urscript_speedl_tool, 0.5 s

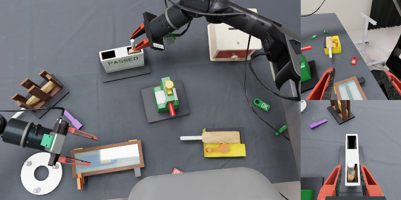R -46 728 342, -70 70 -14, -20 0 98, 32. L -154 668 20, 93 27 -24, -24 -1 -97, 56. Camera 921, 0 98 22, 100 0 0

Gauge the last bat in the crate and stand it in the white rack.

speedl(in_tool([-0.002, -0.003, -0.047, 0.00, 0.00, 0.00]), a=5) # right
rq_move(170) # right
speedl(in_tool([0.000, 0.000, 0.000, 0.00, 0.00, 0.00]), a=5) # left
rq_move(109) # left
